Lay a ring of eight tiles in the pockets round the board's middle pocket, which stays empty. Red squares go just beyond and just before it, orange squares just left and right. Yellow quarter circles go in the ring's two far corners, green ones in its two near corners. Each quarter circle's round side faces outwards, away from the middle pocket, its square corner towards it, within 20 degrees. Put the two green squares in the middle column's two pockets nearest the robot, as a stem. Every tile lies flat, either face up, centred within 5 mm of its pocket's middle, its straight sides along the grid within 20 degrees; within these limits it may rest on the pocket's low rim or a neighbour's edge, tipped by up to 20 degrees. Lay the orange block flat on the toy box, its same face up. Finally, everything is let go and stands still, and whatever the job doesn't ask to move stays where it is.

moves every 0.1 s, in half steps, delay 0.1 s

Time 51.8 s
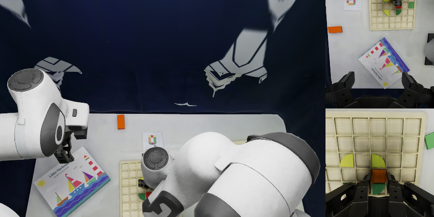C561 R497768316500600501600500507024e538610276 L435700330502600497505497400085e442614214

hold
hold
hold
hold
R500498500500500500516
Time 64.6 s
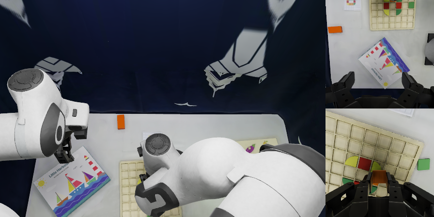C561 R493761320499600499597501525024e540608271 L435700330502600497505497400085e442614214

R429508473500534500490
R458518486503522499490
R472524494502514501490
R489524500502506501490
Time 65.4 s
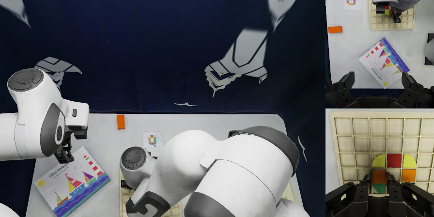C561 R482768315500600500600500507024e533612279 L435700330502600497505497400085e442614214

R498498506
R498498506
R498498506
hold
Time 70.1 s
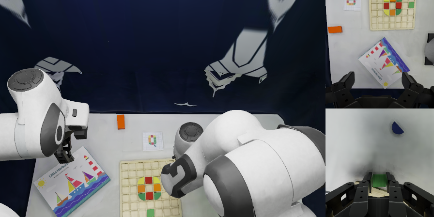C561 R522769335500600501543501410024e544611284 L435700330502600497505497400085e442614214

hold
R500486500
R500472500
R485458488500504500490
R471458474500508500490
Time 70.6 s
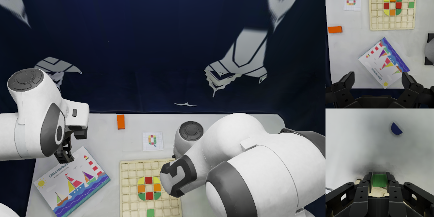C561 R522766335500600501542501409024e545609280 L435700330502600497505497400085e442614214

R444472449500516500490
R432484438500522500490
R423494421500524500490
R424496418500524500490
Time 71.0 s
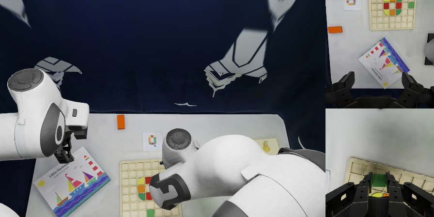C561 R511761324500600500531500405024e544607268 L435700330502600497505497400085e442614214

R431498416500524500490
R437498418500524500490
R453502433500520500490
R464506443502516501490
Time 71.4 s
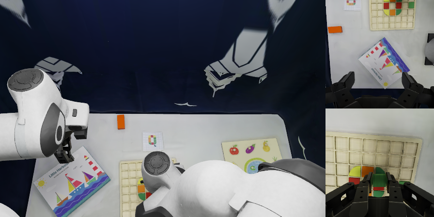C561 R497761307501600500514500401024e542606262 L435700330502600497505497400085e442614214

R479514466502512501490
R486522480500506500490
R493522495
R497518503
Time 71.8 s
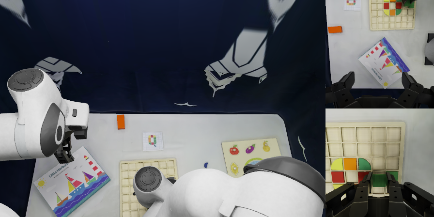C561 R493765300501600500507500400024e539607264 L435700330502600497505497400085e442614214

R497512503
R496508500
R497504501
hold
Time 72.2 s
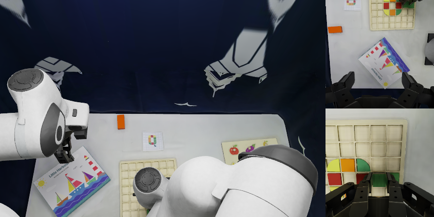C561 R493767300501600500507500400024e537608268 L435700330502600497505497400085e442614214

hold
hold
R499500502499500502521 L506514513500510500469
R499498502500500500521 L510528525500520500469
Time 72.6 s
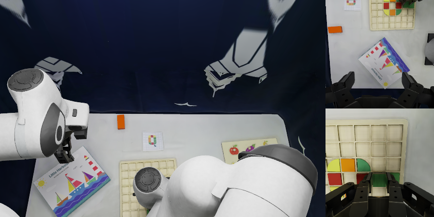C561 R493767300501600500507500400024e537608268 L435700330502600497503497400083e441613216

R499496502500500500520 L520554548501534498473
R498494499500500500512 L524568560503546499482
R500482500 L528578573503554499491
R501472498 L531582576503558499500
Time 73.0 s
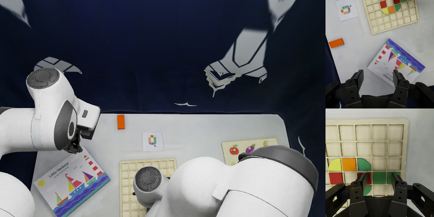C561 R493766300501600500507500400045e538608266 L440713341501600498470498405054e439608232

R510470514 L532582580501558498500
R518478531 L530582578501556498500
R539480560 L530580578503558499500
R551474575 L530582578503558499500
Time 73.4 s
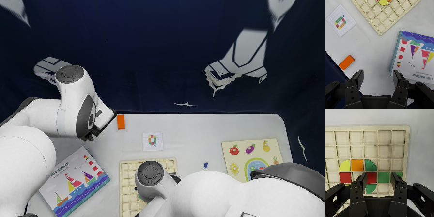C561 R497761306501600500507500400045e542606259 L447731357501600498432499426054e439606257

R567462583 L530582578501558498500
R574462582 L532582580501558498500
R584462577 L530578578503554499500
R587462574 L531576572502552501500
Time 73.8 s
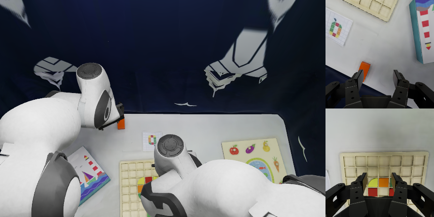C561 R509754321501600500506500400045e547606256 L452746370501600499410500456054e443611278

R592464563 L525562559500544500500
R590464556 L519550550500534500500
R577472540 L509528533501522498500
R565476531 L506518519500514500500
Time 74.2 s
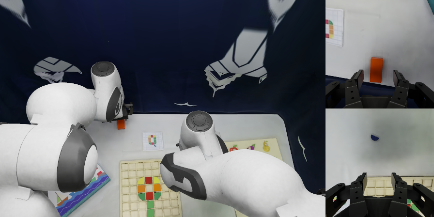C561 R528747334501600500506500400045e551605253 L457758381501600499401500484054e446618294

R539486515 L503506508500506500500
R526490510 L503502503
R507494503
hold
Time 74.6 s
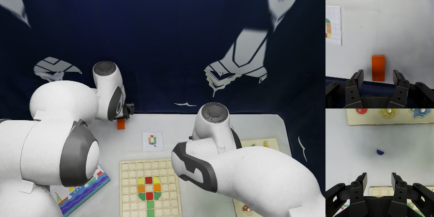C561 R536745337501600500507500400045e553605252 L458759383501600499401500489054e446620296

hold
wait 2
L499516504500498500500
L500530506500496500500
L501542509
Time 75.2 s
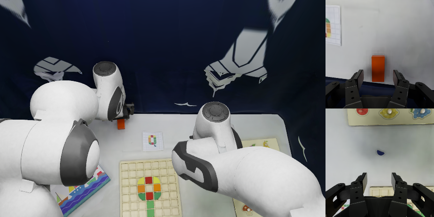C561 R536744337501600500507500400045e553605251 L458761383501600499401500488054e446621297

L502542507
L500526504
L501516503
L501504503
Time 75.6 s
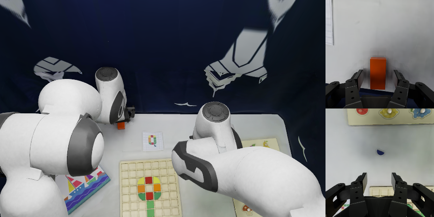C561 R536744337501600500507500400045e553605251 L458768384501600499401500487054e446625302

hold
hold
hold
L499498502502498501460
L499498502502498501460
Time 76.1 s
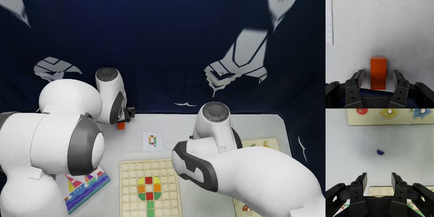C561 R536744337501600500507500400045e553605251 L458768384501600499401501487052e446625303

L500498500500500500461
L499498497500500500470
L501498498500500500480
L501498498500500500484
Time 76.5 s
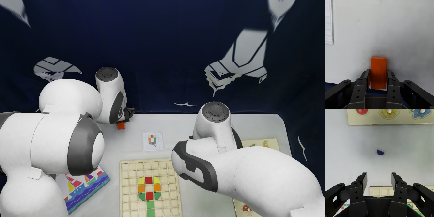C561 R536744337501600500507500400045e553605251 L458768384500600499401500486028e446625302

L500498500500500500484
L500498500500500500484
L500488500
L501476498
L500454500
L498440499
